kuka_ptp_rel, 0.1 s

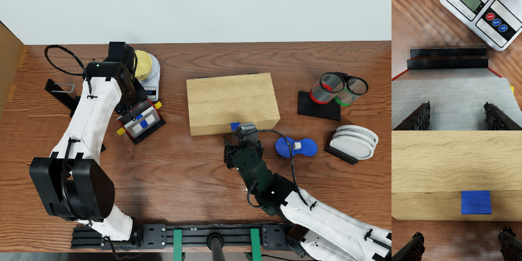R joints 47 72 24 12 27 23, 288 -69 122, 84 18 -51, 17 -98 -7, 55. L joints -3 105 91 -63 -7 -39, 398 254 152, 22 12 -97, 61 -79 4, 41. Camera 64 34 799, 35 3 -94, 1 -100 -3

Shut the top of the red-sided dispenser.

R: PTP_REL {A1 0.08, A2 0.20, A3 0.10, A4 0.06, A5 0.17, A6 0.00}
R: GRIP(56.1)
L: PTP_REL {A1 -0.70, A2 -0.93, A3 -2.64, A4 2.34, A5 -0.70, A6 -0.57}
L: GRIP(41.9)
